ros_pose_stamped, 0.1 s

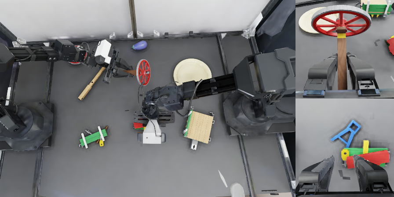R -41 -61 62, -26 -4 -96, 9 99 -7, 33. L 176 21 119, -24 -89 -39, -96 27 -2, 14. Camera -162 -30 810, 31 -1 -95, -6 -100 -1
right_pose: {position: {x: -0.0405, y: -0.0613, z: 0.0621}, orientation: {x: -0.050, y: -0.990, z: 0.028, w: 0.130}}
right_gripper: {position: 0.0332}
left_pose: {position: {x: 0.1756, y: 0.0215, z: 0.1190}, orientation: {x: 0.500, y: -0.668, z: 0.338, w: 0.435}}
left_gripper: {position: 0.0138}

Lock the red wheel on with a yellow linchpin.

right_pose: {position: {x: -0.0417, y: -0.0620, z: 0.0556}, orientation: {x: -0.049, y: -0.989, z: 0.024, w: 0.134}}
right_gripper: {position: 0.0346}
left_pose: {position: {x: 0.1757, y: 0.0214, z: 0.1191}, orientation: {x: 0.501, y: -0.667, z: 0.338, w: 0.436}}
left_gripper: {position: 0.0000}
